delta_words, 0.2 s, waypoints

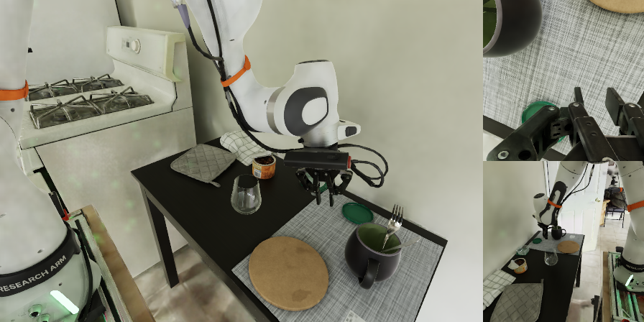R 225 419 473, 23 96 -13, -83 26 49, 30. Camera 518, 0 53 85, 100 -1 0

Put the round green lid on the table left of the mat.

R right 49 down 19 away 29 tipaway 3 tipleft 6 open 1
